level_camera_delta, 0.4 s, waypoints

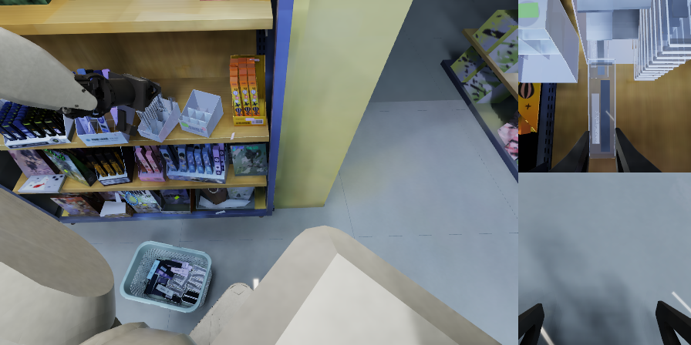R 553 1104 11, 55 63 55, 78 -13 -62, 89. L -273 442 536, 36 55 75, -91 2 42, 20. Base. Head 40 58. Camera 1156, 0 84 54, 100 0 0

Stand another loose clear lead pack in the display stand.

R500500500500500500501 L507500519500500500489 B500500500
